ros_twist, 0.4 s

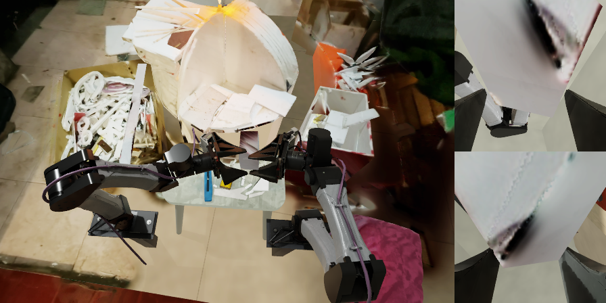R 141 -119 682, 20 95 -23, -34 -15 -93, 62. L 149 -85 675, 33 -94 1, 36 14 92, 87. Camera -193 -49 1389, 46 1 -89, 6 -100 2

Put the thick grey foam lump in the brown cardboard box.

right_twist: {linear: {x: 0.000, y: 0.000, z: 0.000}, angular: {x: 0.00, y: 0.00, z: 0.00}}
right_gripper: {position: 0.022}
left_twist: {linear: {x: -0.003, y: 0.000, z: -0.001}, angular: {x: 0.00, y: 0.00, z: 0.00}}
left_gripper: {position: 0.083}
